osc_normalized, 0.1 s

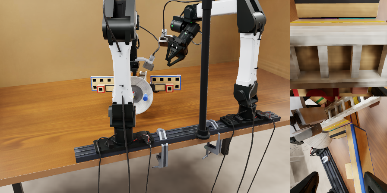R 231 -13 222, -24 69 -69, 61 -44 -66, 50. L 237 156 150, -12 3 -99, -92 38 13, 63. Camera -722 420 517, 87 -30 -40, -33 -95 -1

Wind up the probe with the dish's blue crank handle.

[-0.009, 0.010, -0.012, 0.002, 0.010, 0.000, -0.05, -0.023, 0.020, 0.000, 0.000, -0.010, 0.023, 0.52]
